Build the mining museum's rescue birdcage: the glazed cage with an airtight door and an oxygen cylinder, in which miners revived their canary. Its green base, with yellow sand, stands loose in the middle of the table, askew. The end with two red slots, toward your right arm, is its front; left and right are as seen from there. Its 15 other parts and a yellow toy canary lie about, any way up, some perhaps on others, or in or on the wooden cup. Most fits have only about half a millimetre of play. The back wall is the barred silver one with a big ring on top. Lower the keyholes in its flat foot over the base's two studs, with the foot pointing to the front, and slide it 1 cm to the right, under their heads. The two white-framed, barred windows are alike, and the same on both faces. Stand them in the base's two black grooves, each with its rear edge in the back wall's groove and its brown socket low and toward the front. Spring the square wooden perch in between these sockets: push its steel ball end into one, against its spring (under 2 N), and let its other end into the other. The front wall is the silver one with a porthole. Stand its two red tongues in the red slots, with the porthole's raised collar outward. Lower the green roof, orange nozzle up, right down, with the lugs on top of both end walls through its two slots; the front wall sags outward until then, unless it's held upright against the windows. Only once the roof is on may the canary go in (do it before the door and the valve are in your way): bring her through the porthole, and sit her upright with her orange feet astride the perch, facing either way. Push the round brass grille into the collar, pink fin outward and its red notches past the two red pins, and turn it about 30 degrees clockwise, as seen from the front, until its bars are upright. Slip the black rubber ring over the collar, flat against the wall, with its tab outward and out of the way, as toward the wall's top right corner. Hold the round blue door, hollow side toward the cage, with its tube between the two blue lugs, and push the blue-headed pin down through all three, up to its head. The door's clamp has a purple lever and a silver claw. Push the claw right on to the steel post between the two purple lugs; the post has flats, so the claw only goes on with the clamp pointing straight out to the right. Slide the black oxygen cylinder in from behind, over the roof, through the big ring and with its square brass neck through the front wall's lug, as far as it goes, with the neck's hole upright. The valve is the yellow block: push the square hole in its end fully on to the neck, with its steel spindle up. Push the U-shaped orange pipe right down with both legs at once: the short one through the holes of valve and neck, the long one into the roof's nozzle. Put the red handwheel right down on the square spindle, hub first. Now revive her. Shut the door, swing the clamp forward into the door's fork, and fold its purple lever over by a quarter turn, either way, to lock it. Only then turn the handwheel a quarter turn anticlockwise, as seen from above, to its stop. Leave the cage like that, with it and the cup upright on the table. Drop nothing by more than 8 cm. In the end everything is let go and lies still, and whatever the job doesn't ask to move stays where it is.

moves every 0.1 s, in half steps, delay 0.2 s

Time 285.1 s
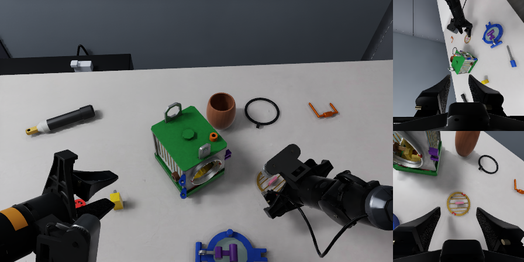C554 R547668334478581554578481560082 L468614304556554563480582447040

R519498465497464462500
R518498469497464460500
R518498471495464461500
R518498477495468463500
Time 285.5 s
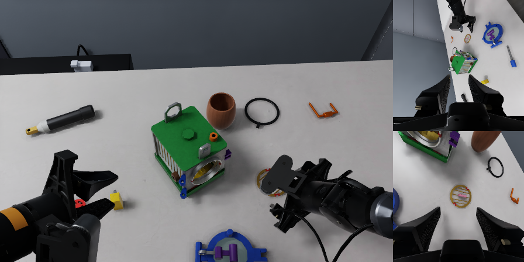C554 R549668329484585549559468574082 L468614304556554563480582447040

R517494483495464461500
R513492489497466464500
R513490493497466464500
R512490497495464463500
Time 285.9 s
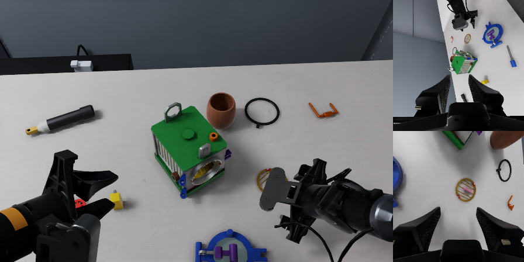C554 R552668326492590544537462585082 L468614304556554563480582447040

R512490501495464461500
R510492505493464461500
R510496505491466461500
R507498509489466461500
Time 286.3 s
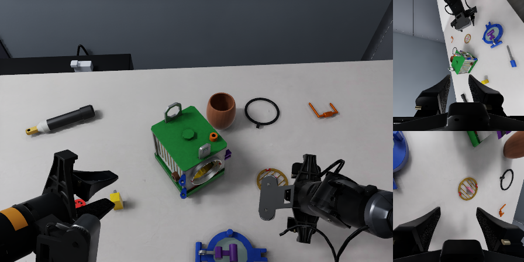C554 R553667326501591541512459590082 L468614304556554563480582447040

R505496510489466461500
R503496514489466461500
R503496516489464461500
R498496520487464461500
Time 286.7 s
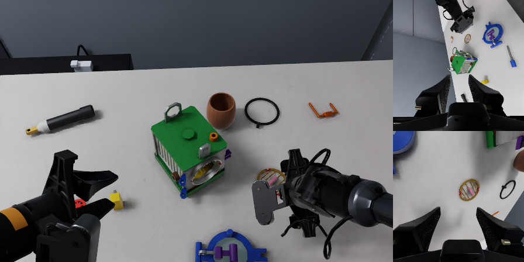C554 R552666328510592538487464592082 L468614304556554563480582447040

R496496524487466459500
R492496527487466461500
R492496529487466461500
R490496527489470465500
